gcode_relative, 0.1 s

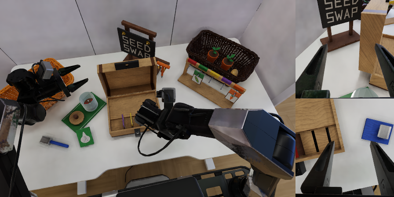R 290 -112 124, 54 -17 -82, -23 -97 6, 54. L 483 180 190, 39 -92 -6, -92 -39 0, 70. Camera 45 7 757, 46 -9 -89, -18 -98 0

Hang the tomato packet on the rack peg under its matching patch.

T1 G91 G1 X-1.4 Y9.8 Z-0.3 A0.4 B1.2 C1.2 S52.4
T2 G91 G1 X0.0 Y0.0 Z0.0 A0.0 B0.0 C0.0 S70.8
